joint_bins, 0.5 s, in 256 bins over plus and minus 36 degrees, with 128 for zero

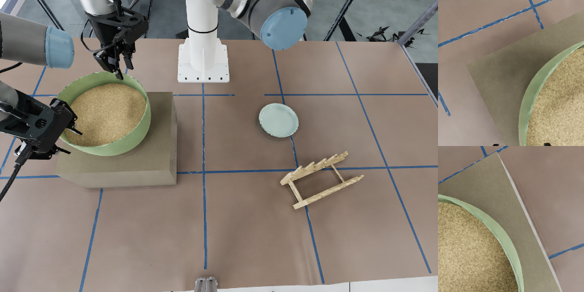R joints 69 -47 97 -124 136 -39, 613 -338 334, -11 6 -99, 90 -41 -12, 51. L joints -22 -177 -74 -68 -99 -140, 375 -241 330, 12 -5 -99, 90 -42 13, 50. Camera 857 -2 808, -42 7 -91, 5 100 5

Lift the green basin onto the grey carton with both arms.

132 133 128 119 129 122 145 127 124 125 135 127 129 146
